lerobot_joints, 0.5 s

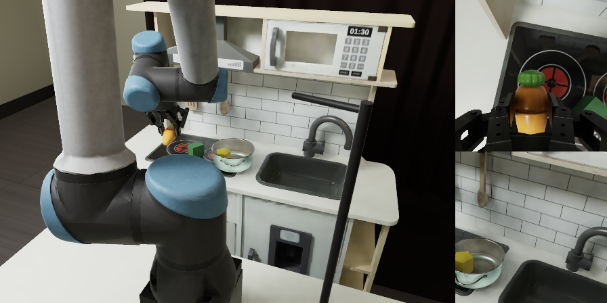R joints -161 -78 134 -165 -92 6, 419 272 72, 33 7 -94, 21 -98 0, 35. Camera -379 -203 520, 82 30 -49, 35 -94 1
{"j1.pos": -161.5, "j2.pos": -78.3, "j3.pos": 134.0, "j4.pos": -165.2, "j5.pos": -92.0, "j6.pos": 6.2, "grip.pos": 41}

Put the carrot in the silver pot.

{"j1.pos": -165.9, "j2.pos": -83.2, "j3.pos": 136.4, "j4.pos": -162.7, "j5.pos": -92.4, "j6.pos": 7.6, "grip.pos": 0}
